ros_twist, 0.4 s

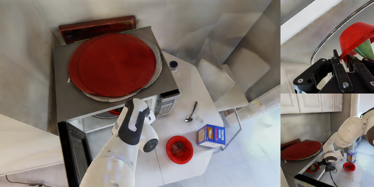R 682 180 121, 76 29 -59, 4 88 48, 18. Camera 344 131 923, 45 -3 -89, -7 -100 0

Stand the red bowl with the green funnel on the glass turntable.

twist: {linear: {x: 0.000, y: -0.001, z: 0.001}, angular: {x: 0.00, y: 0.00, z: 0.00}}
gripper: {position: 0.000}
